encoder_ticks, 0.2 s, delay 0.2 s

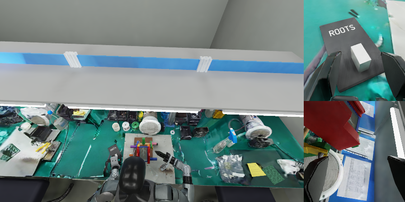R joints -10 -47 -15 -9 -65 -63 -17, 240 -102 188, 42 91 -1, -27 13 95, 71. L joints 16 41 -20 -25 -37 -2 39, 233 220 22, 89 23 -40, 24 -97 -2, 51. Camera -48 -66 1090, 64 3 -76, 7 -100 2
1937,1518,1883,1940,1304,1328,1853,71,2229,2517,1821,1762,1627,2020,2495,51

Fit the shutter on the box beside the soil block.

1937,1518,1883,1940,1304,1328,1853,72,2290,2701,1906,1873,1533,1903,2101,52
